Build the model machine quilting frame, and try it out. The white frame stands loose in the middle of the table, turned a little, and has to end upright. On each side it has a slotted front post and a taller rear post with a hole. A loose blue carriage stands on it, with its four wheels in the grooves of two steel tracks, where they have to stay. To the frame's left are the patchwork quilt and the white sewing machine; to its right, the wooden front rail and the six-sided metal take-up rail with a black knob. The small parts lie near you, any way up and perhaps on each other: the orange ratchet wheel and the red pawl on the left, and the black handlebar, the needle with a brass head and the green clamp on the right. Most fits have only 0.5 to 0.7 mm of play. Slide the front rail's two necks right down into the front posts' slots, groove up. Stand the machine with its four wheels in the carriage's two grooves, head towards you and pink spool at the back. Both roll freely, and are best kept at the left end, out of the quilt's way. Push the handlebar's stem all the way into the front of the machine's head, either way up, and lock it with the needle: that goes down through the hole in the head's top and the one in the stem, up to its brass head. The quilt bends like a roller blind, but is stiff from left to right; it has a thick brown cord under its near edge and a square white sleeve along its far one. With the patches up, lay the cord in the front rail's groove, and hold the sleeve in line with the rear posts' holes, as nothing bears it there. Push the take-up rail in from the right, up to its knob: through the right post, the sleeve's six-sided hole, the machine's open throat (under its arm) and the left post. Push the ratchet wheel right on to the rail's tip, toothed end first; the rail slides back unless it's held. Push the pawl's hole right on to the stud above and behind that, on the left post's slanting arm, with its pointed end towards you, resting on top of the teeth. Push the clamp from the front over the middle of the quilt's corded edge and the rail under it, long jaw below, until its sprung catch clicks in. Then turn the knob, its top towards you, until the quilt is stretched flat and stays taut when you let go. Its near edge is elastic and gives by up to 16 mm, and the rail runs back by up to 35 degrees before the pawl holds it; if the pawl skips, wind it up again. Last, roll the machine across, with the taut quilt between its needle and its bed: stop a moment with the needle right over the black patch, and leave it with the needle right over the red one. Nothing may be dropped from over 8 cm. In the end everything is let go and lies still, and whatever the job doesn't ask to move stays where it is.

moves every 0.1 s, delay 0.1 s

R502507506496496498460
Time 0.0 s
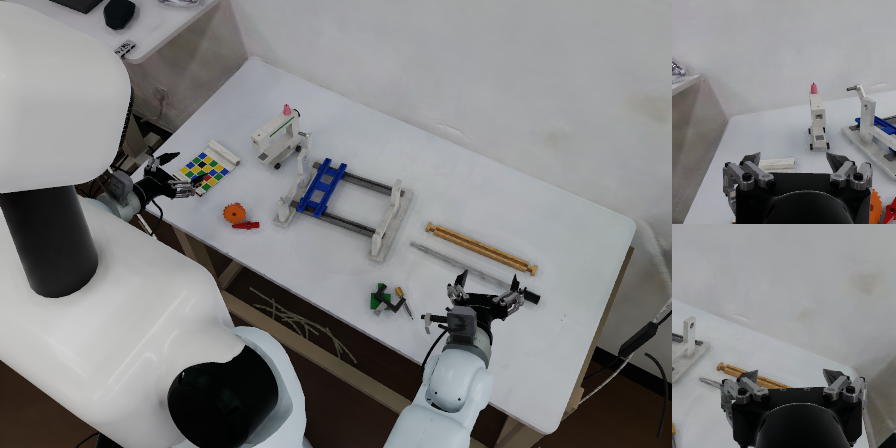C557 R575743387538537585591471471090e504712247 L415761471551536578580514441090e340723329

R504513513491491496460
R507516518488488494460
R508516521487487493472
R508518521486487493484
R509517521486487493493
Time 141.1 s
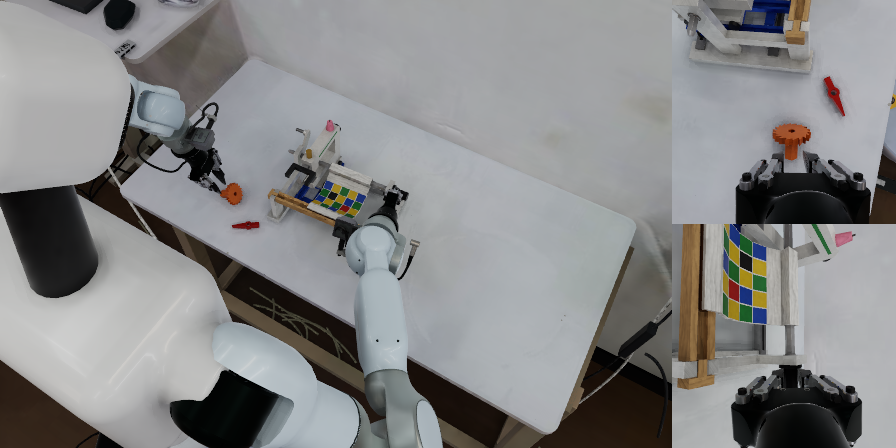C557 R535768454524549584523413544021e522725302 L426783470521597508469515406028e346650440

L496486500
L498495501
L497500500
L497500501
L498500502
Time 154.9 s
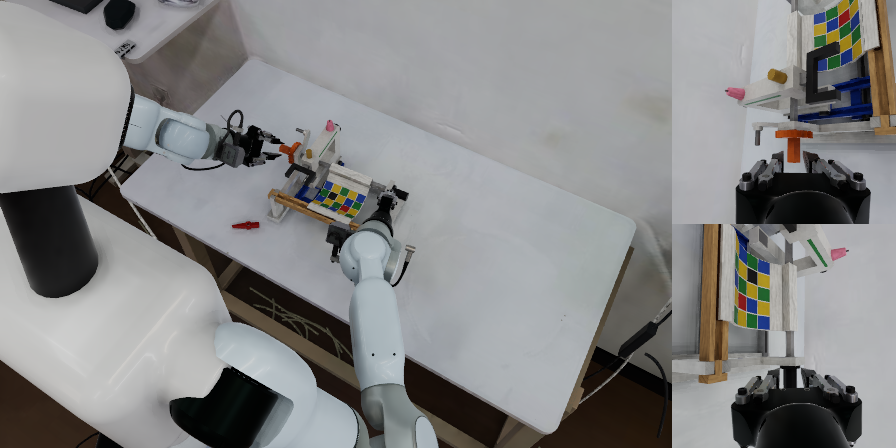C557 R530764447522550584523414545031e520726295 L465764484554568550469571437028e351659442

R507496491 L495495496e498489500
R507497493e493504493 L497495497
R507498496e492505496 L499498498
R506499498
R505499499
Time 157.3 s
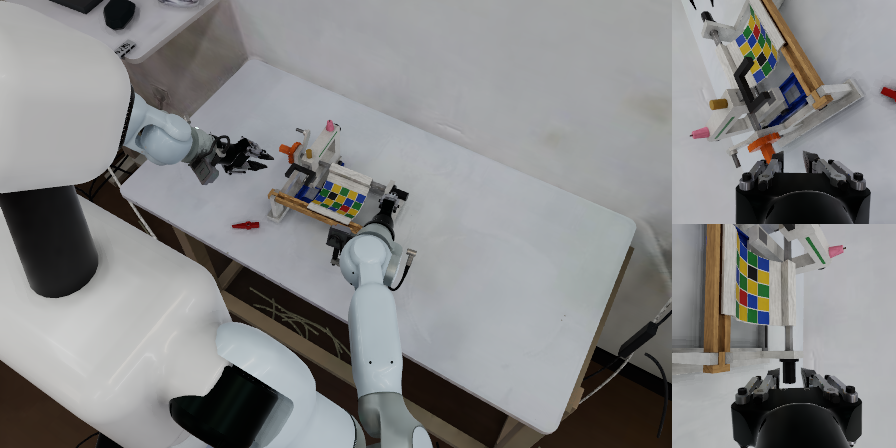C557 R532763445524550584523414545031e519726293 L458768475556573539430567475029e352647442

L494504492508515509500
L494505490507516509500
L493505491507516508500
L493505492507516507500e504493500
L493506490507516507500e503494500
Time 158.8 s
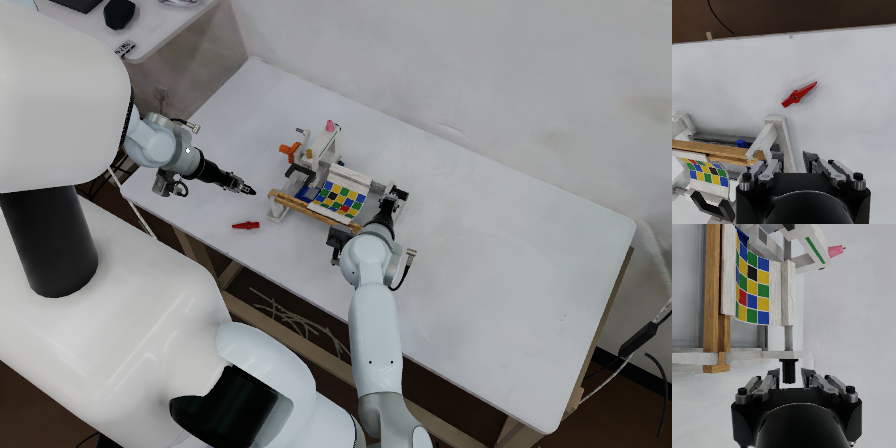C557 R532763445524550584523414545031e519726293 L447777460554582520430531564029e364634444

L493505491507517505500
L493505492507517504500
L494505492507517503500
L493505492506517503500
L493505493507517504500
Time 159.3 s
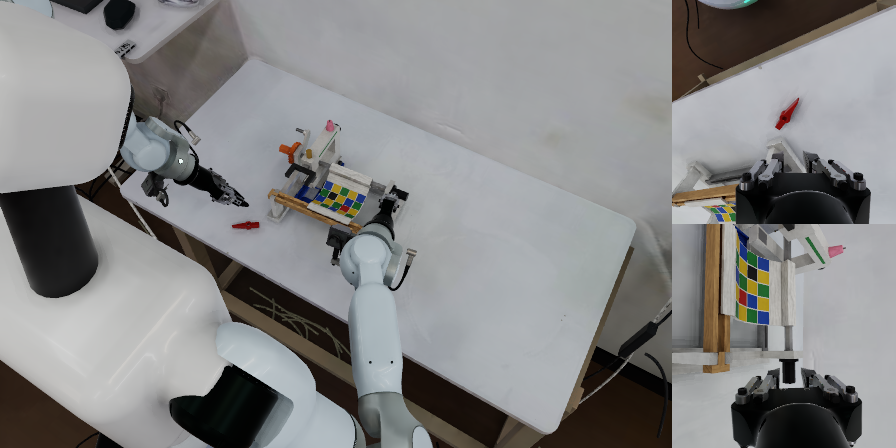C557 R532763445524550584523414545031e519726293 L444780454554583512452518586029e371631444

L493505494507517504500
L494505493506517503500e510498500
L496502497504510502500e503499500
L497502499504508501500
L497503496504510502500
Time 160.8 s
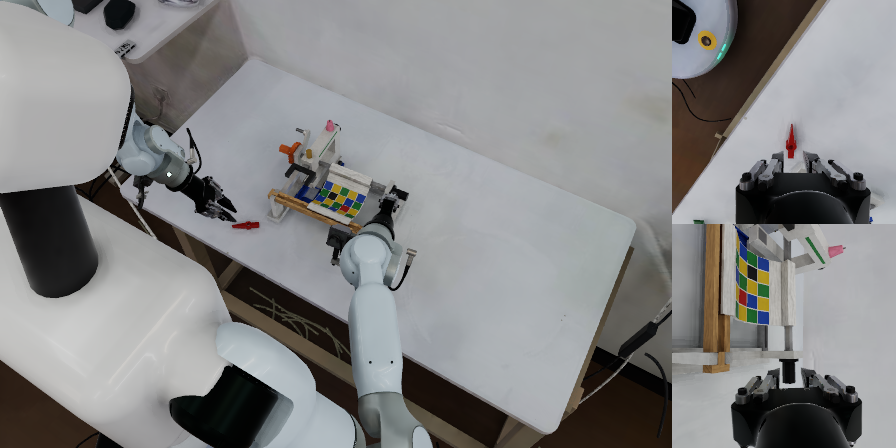C557 R532763445524550584523414545031e519726293 L439784448550586504492500600029e380631445

L502499501
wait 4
L505509500
L508517500
L507518499
L507514500
L507511500
L506510499
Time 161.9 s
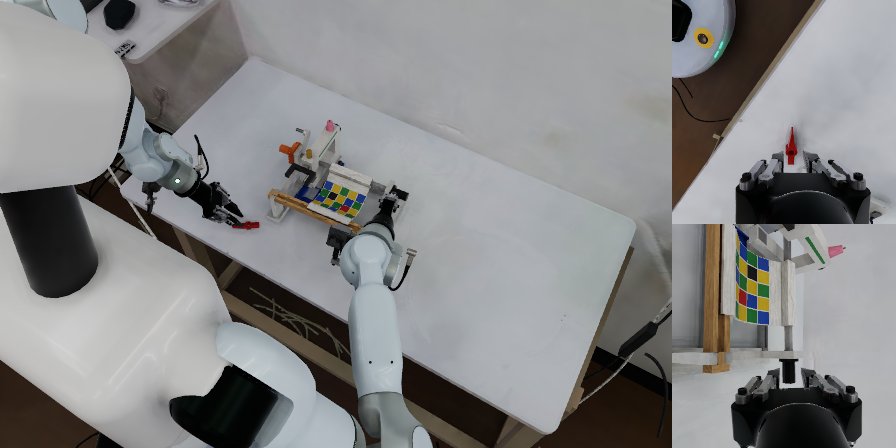C557 R532763445524550584523414545031e519726293 L442791448550586504492500600029e382636446

L505508499
L504506500
L504506500
L504507500
L505507499
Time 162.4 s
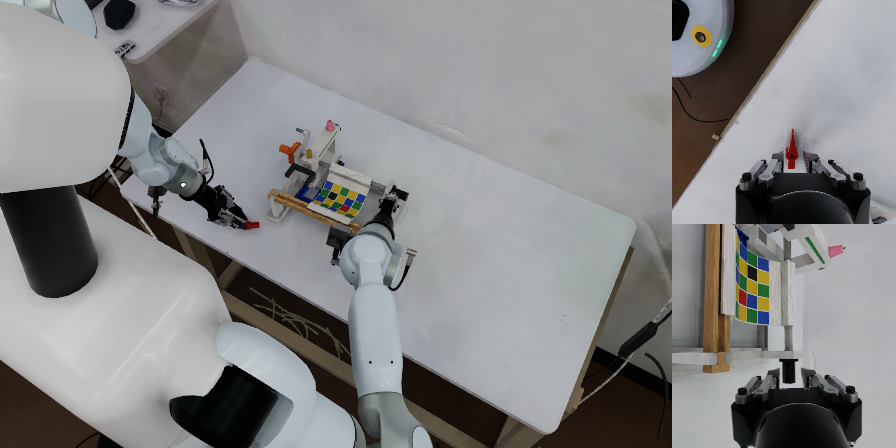C557 R532763445524550584523414545031e519726293 L443794448550587504492500600029e384639446

L503504499
L502502499
hold
hold
hold
L501500499499500500472
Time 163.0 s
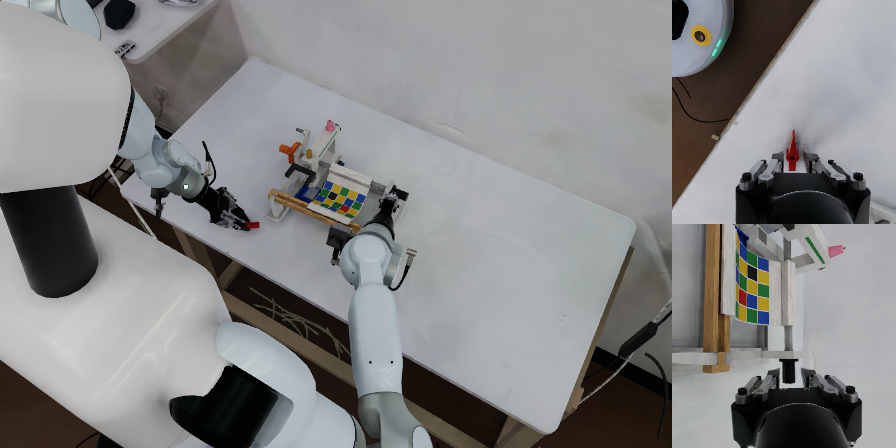C557 R532763445524550584523414545031e519726293 L444795448550587504492500600029e385641446

L500500500499500500472
L500500500500500500482
L500500500500500500483
L500500499500500500483
L500500499500500500483
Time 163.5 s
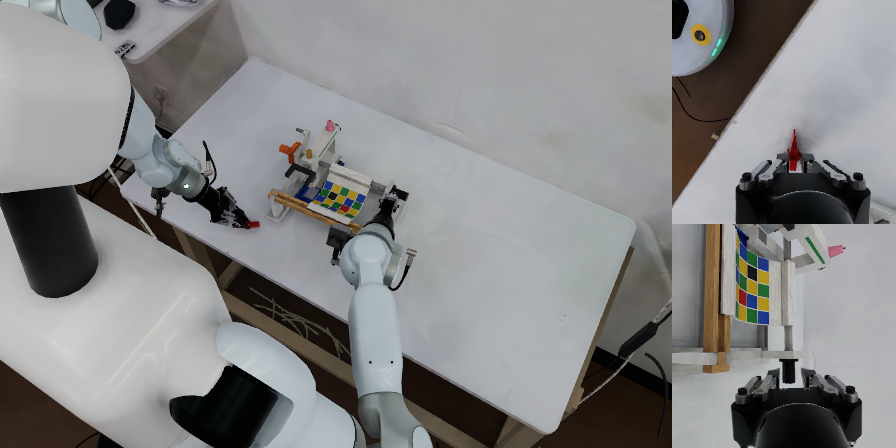C557 R532763445524550584523414545031e519726293 L444795448550586504492500600018e384640446

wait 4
L501484502499499499490
L502468504497498497490
L506465515494493493490
L508473520491489490490
L510477523489487489490
L511476525489487489490
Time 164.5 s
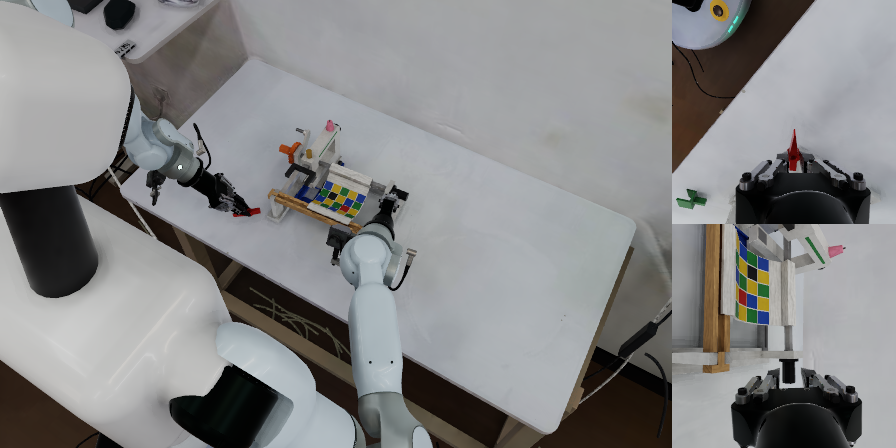C557 R532763445524550584523414545031e519726293 L448782452560580499480516597018e374635445

L511476526490488489490
L511477525490488488490
L511478524490488488490
L509480523490488489490
L509479523489488489490
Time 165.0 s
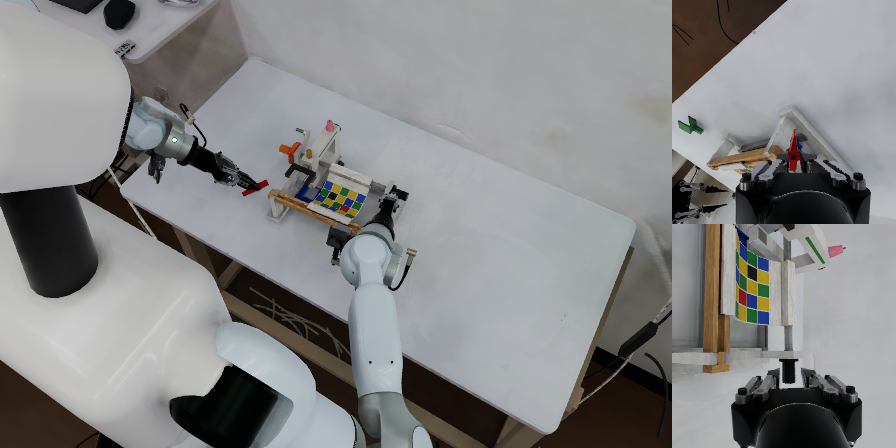C557 R532763445524550584523414545031e519726293 L454770463576565499467540585018e361639444

L509479523489488489490
L509481524489488489490
L510482523488489489490e484517497
L510486525487490489490e490520498
L511489528487490489490
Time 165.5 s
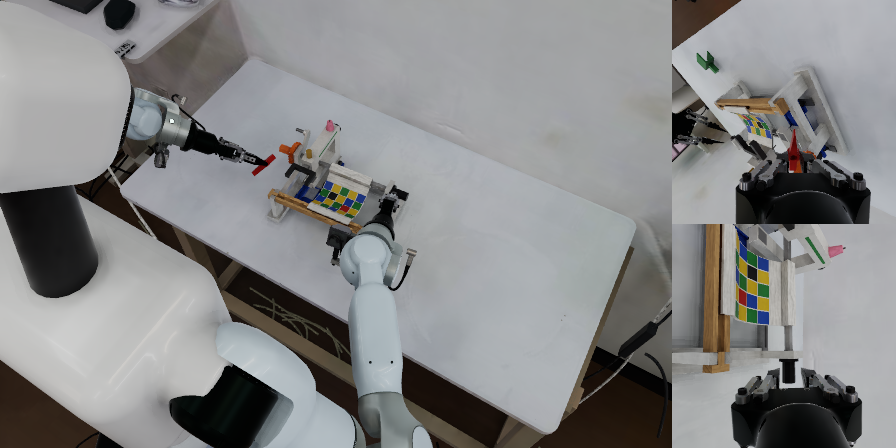C557 R532763445524550584523414545031e519726293 L459760473587549502462565566018e355647443

L510494529487492490490
L511498529486494489490
L511500531486494489490
L510503531486494490490
L510502531486494490490
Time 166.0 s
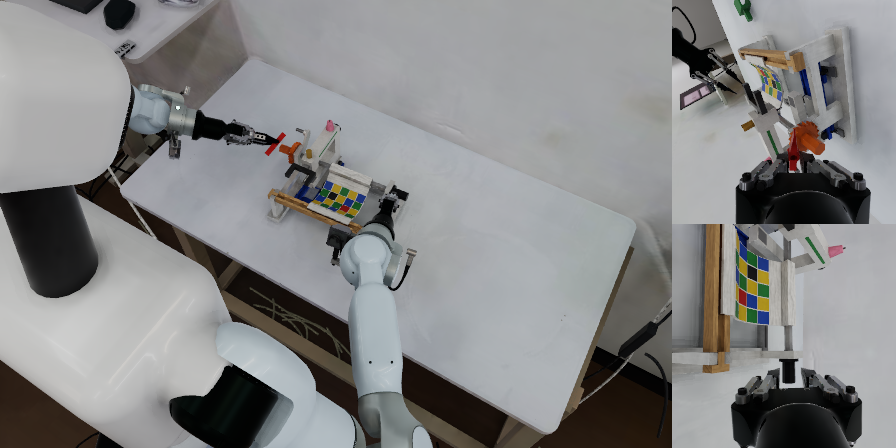C557 R532763445524550584523414545031e519726293 L466758487595531502471586541018e360660444

L509502528488495490490
L505502520493496494490e510526497
L502502517493496495490e507523496
L503498517492496493490
L502501516493497494490
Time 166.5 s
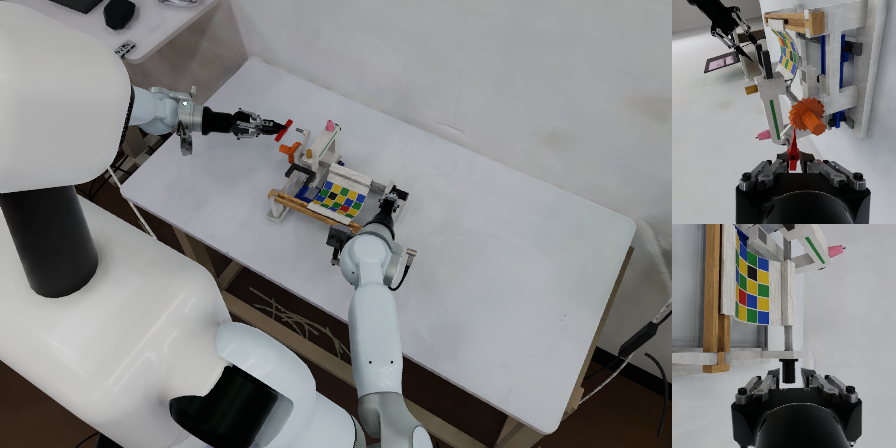C557 R532763445524550584523414545031e519726293 L469758496598518504482596523018e367673443

L501502512495498496490
L502500506497499498490
L504499500
L506498497499499498490
L507498496498499498490
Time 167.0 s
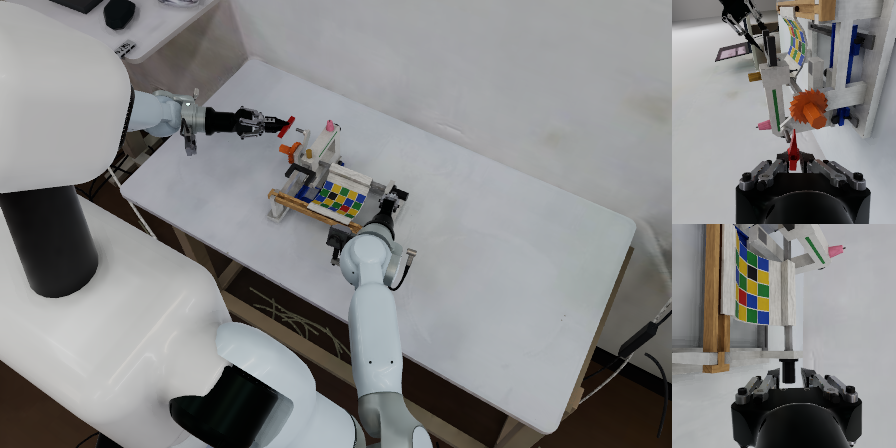C557 R532763445524550584523414545031e519726293 L471758498599514505486597517018e370678442

L507499495
L504499497
L502498500
L501497502
L500497502
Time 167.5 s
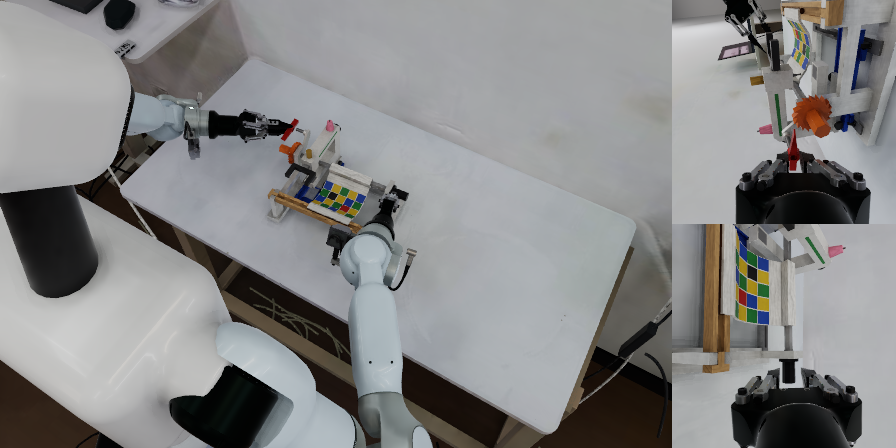C557 R532763445524550584523414545031e519726293 L473759496599513505486598516018e371679442

L500497502
L500497503
L500498502
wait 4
L501500500
L501499499499500499490
L502499498
L503501497
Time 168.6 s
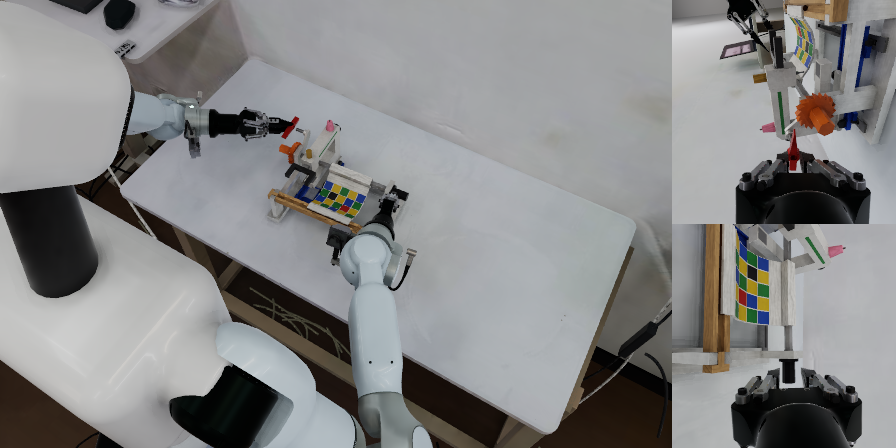C557 R532763445524550584523414545031e519726293 L473757497599512505487598515018e371678442

L504502496
L504502496
L504502497
L503502498
L502503498
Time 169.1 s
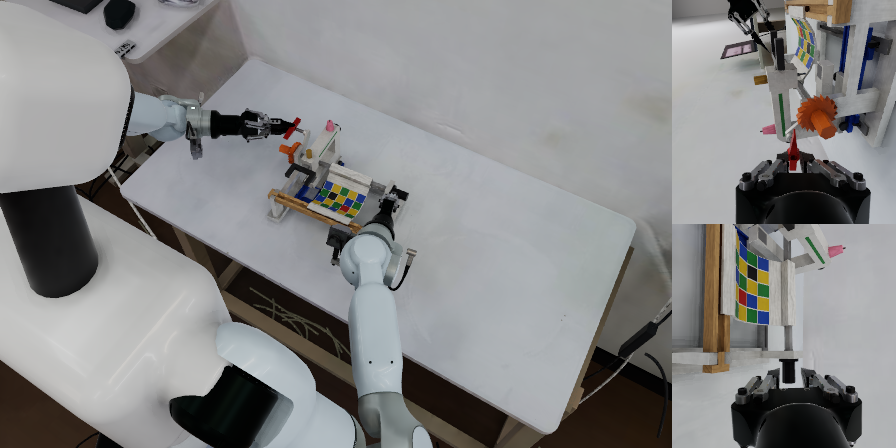C557 R532763445524550584523414545031e519726293 L474758496599512505488598515018e371679442

L501504499
L501504499499500498490
L501504499497500495490
L500505498496500494490
L500506498496500493490
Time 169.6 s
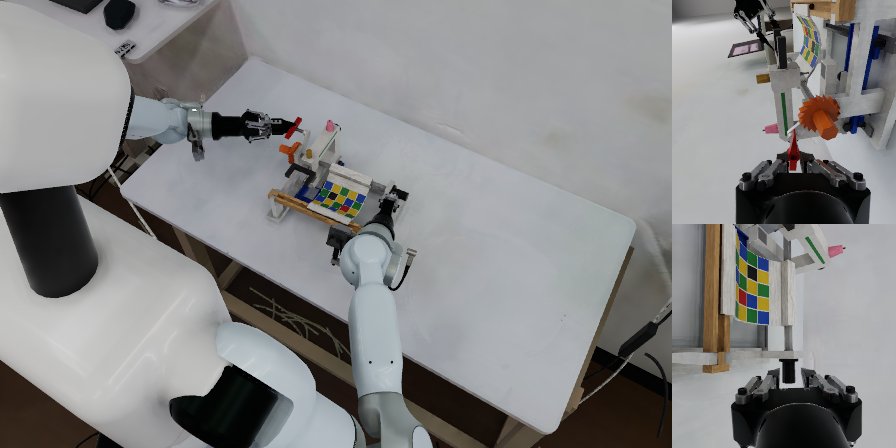C557 R532763445524550584523414545031e519726293 L475758496600506505494599512018e374684440

L501504498495500492490
L502505497495500492490
L502505498497500495490
L502505498
L502503497
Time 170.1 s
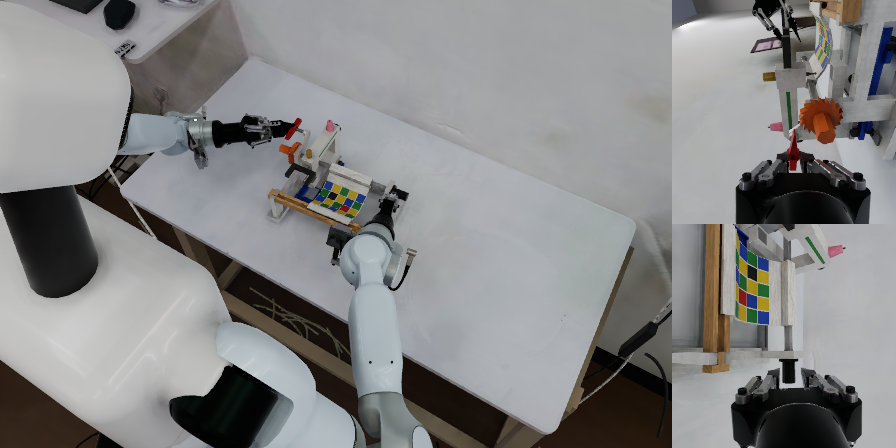C557 R532763445524550584523414545031e519726293 L475758497600495506505600507018e379694436

L502502497
L502502496
L502502497
L502502497
L502502497
L502502497
L502502497
L501502497
L500502497
L501502496
L502501496
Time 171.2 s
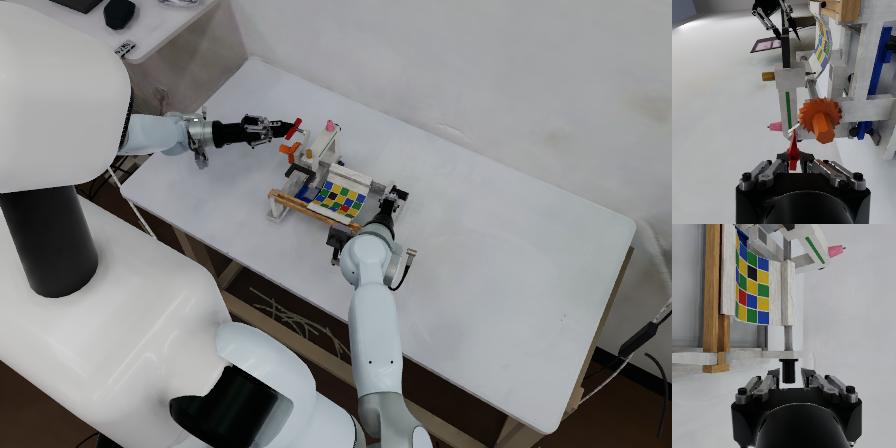C557 R532763445524550584523414545031e519726293 L474758496600495506505600507018e380694435

L502501496
hold
L498501500
L498502500
L499501500
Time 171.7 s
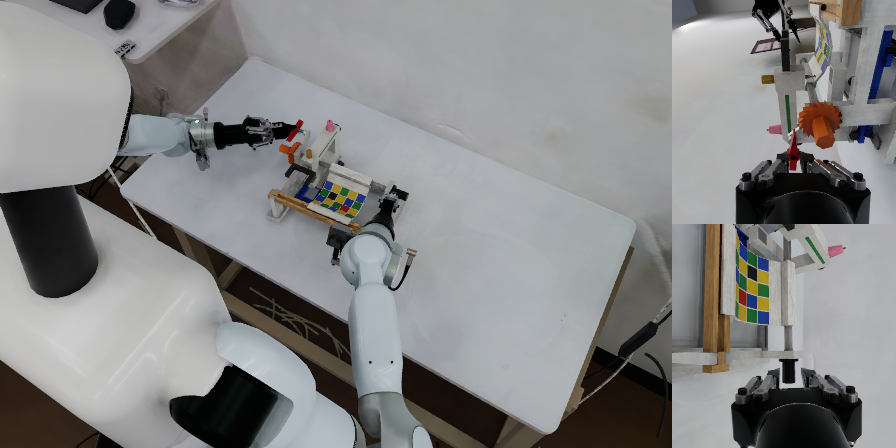C557 R532763445524550584523414545031e519726293 L475759495600495505505600506018e380694436

L499501501
L499500500
L499500500
hold
L499501500e495502499
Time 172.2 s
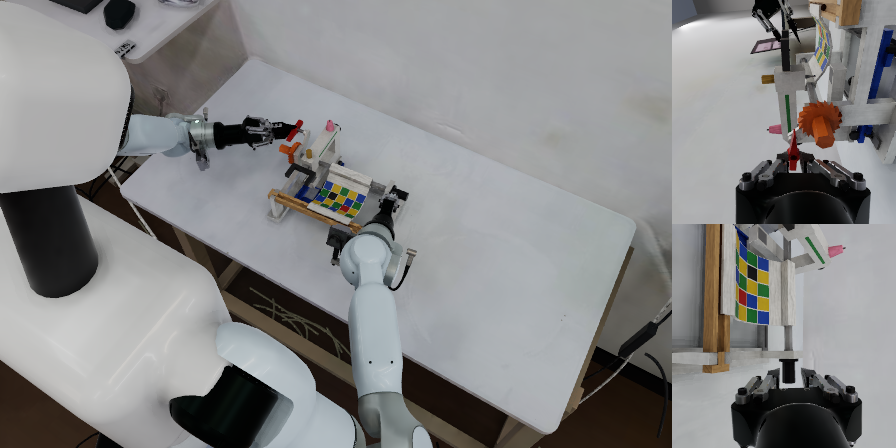C557 R532763445524550584523414545031e519726293 L475759495600495505505600506018e380694436

Le495502499
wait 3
L501501500
L503501500
L506501498
L507501497
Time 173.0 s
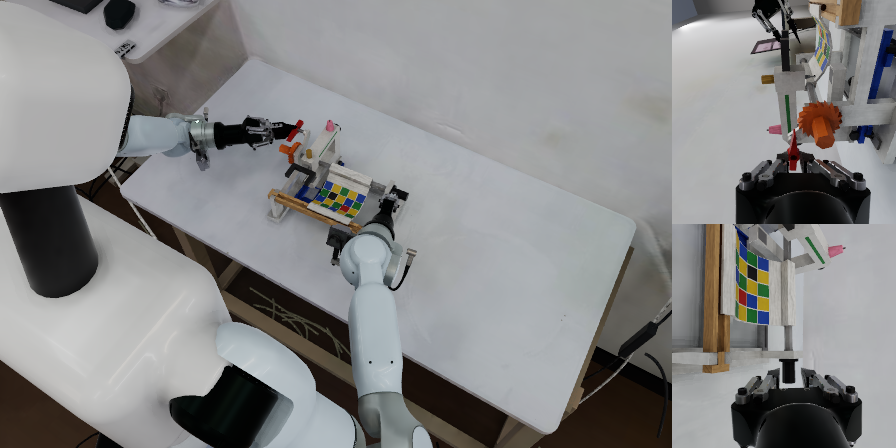C557 R532763445524550584523414545031e519726293 L476759495600495505505600506018e379695435

L505501498
L505501498
L507501497
L506501498
L504501499
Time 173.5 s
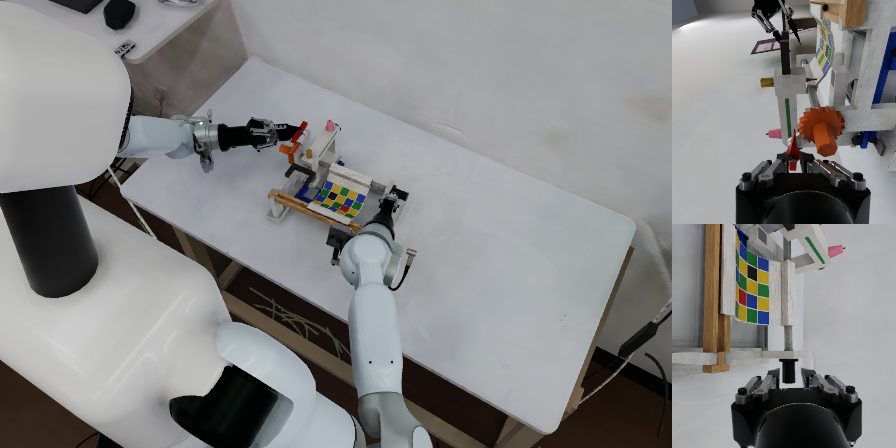C557 R532763445524550584523414545031e519726293 L478759494600495505505600506018e379695435

L504501499
L504501499
L503501499
hold
hold
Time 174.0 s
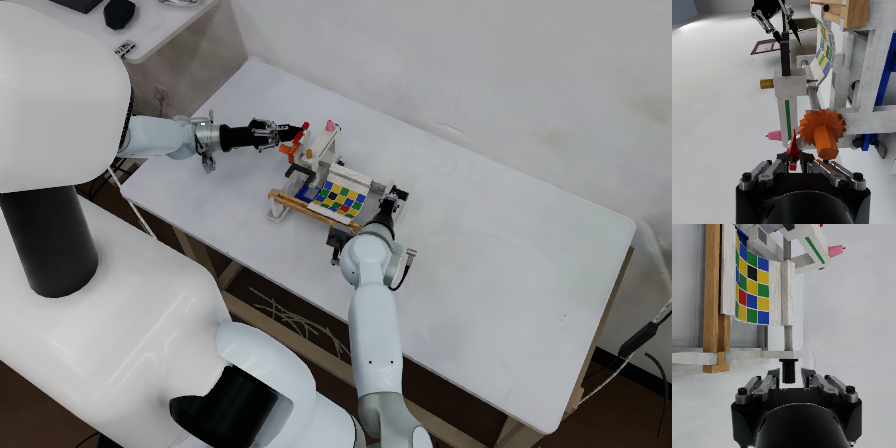C557 R532763445524550584523414545031e519726293 L479759493600495505505600506018e379694436

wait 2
L500501501501500501514
L500501501501500501511
L500501500500500501509
L499498501
L499499501
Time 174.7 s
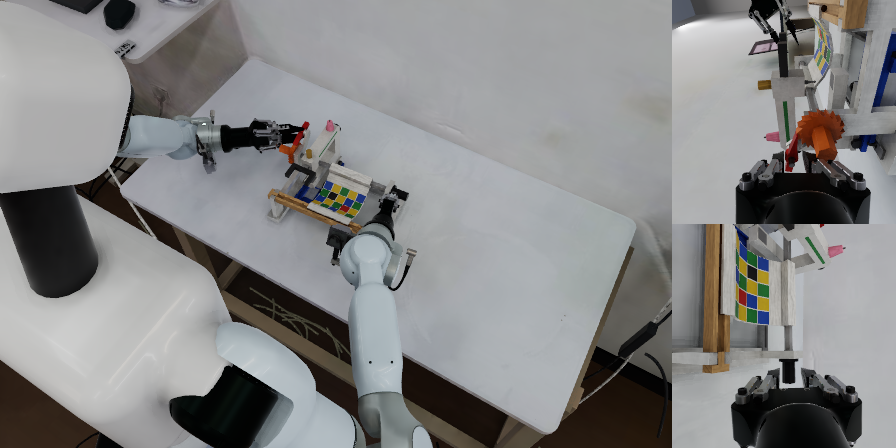C557 R532763445524550584523414545031e519726293 L480759493600496505504600506027e379694436

L499499502
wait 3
L491500500
L485501499
L483502500
L491501499
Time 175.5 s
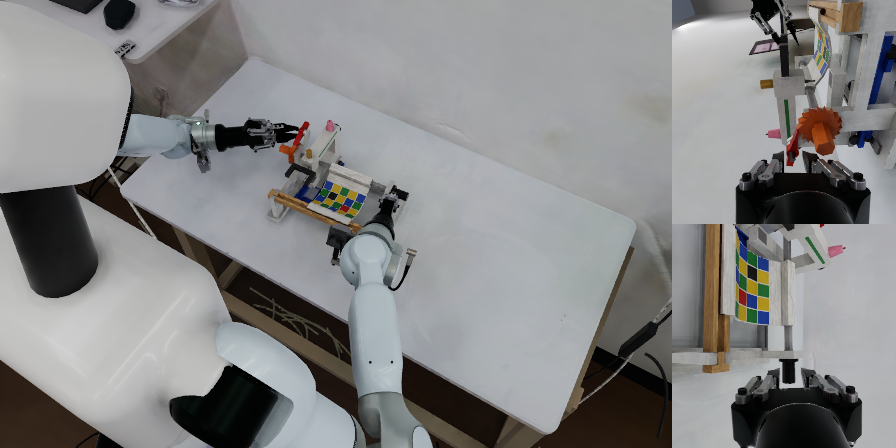C557 R532763445524550584523414545031e519726293 L475759494600496505504600507027e377693436

L493502498
L492502497
L491502498
L492502498
L492502498
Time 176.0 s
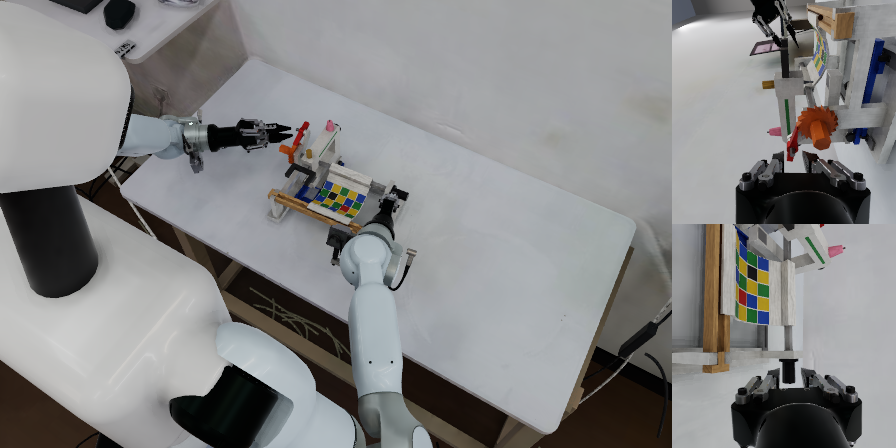C557 R532763445524550584523414545031e519726293 L471759493600496505504600507027e374692436

L492502498
L494502499e493505497
L497502498e495505497
hold
hold
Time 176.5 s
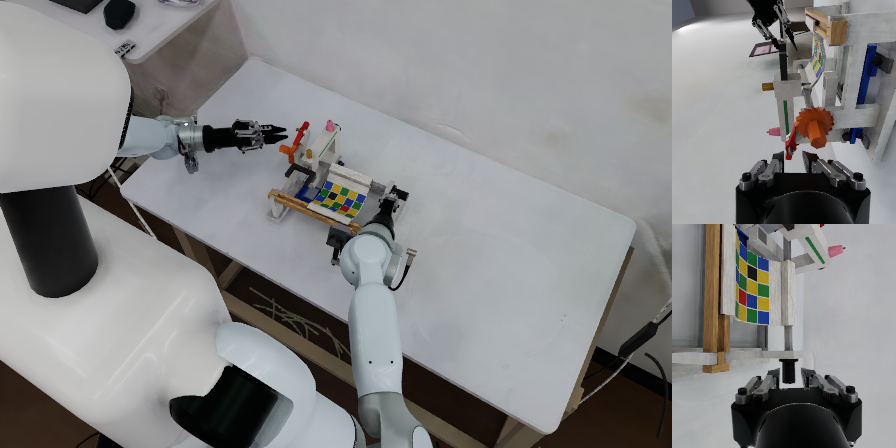C557 R532763445524550584523414545031e519726292 L469759493600496505504600507027e372693436

hold
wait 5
R499503494502496504526
R498505488503491508526
R504510479502489509519
R505510478502488510505
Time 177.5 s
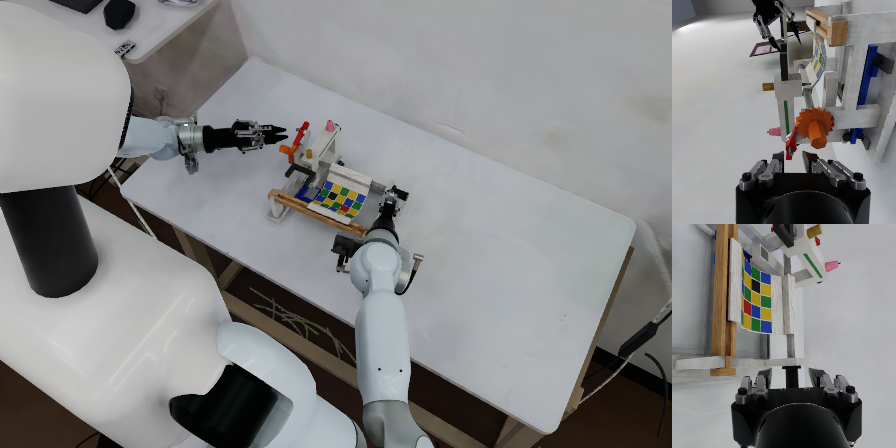C557 R528763443508547588526414544057e521724288 L469759493600496505504600506027e372693436

R506511476501488512500
R506511476500489512500
R507511477499491513500
R504511477498492515500
R505511477497494516500
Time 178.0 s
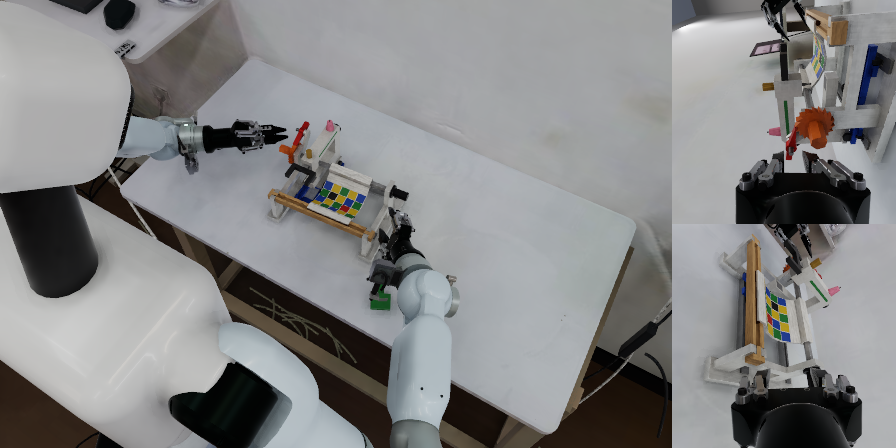C557 R526767432477544587538422549057e526718280 L469759493600496505504600506027e372693436

R505511478495496517500
R503510479494498517500
R503507480494500517500
R502508480493503516500
R502510478492506515500
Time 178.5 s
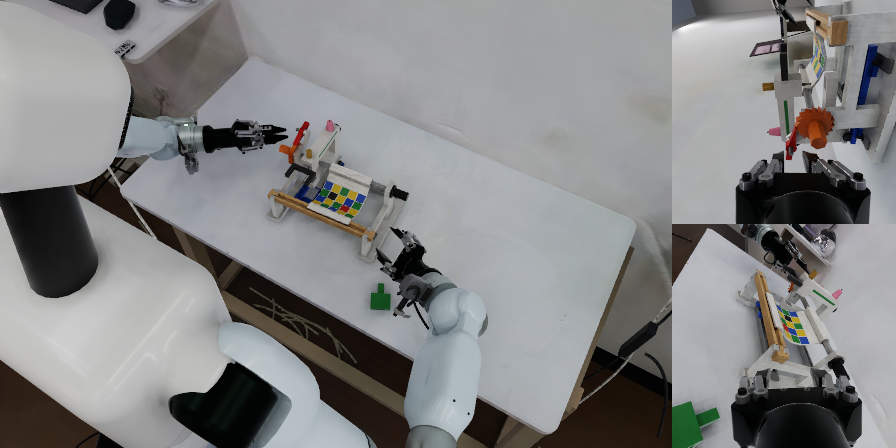C557 R526771422461542582558442557057e527716278 L469759493600496505504600506027e372693436

R499510478491508514500
R498509478490510513500
R497507479491511512500
R496508479491511511500
R497508479491512510500
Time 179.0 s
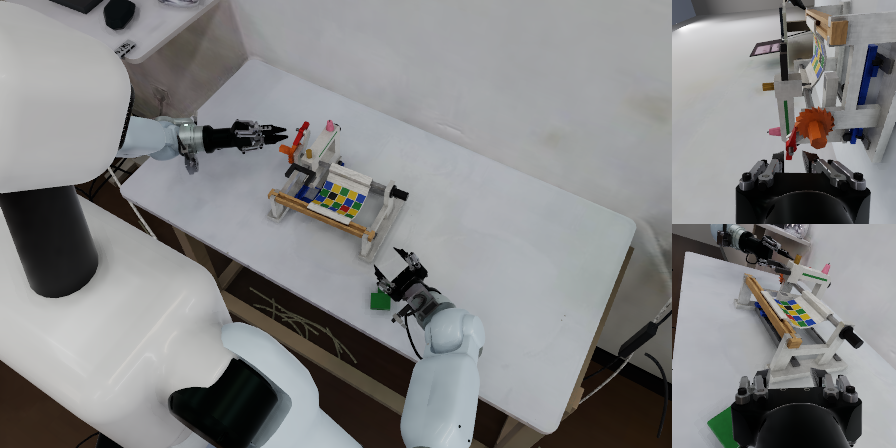C557 R526776413465546582578466553057e525714270 L469759493600496505504600506027e372693436

R497507479492514509500
R496507479492515508500
R494508479491514507500
R495506480491514506500
R495505480492515506500
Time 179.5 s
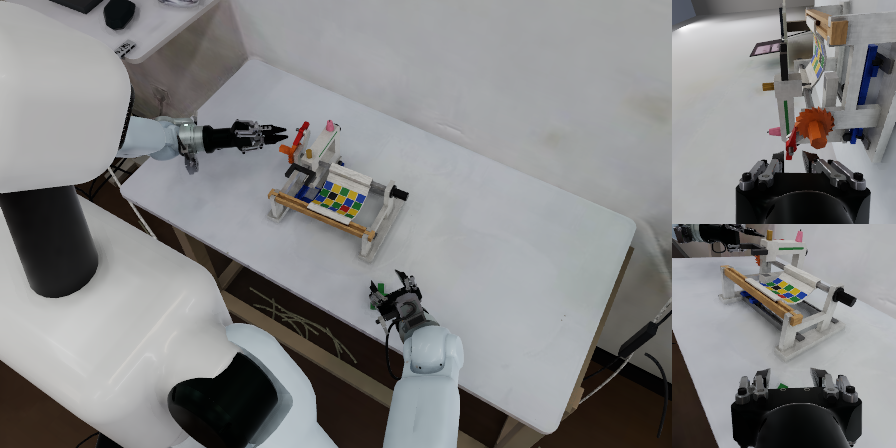C557 R526780403481556580594487531057e519713259 L469759493600496505504600506027e372693436

R494506481493516506500
R493507482493515505500
R493503489496509504500
R494501491497508503500
R499503490496510502500
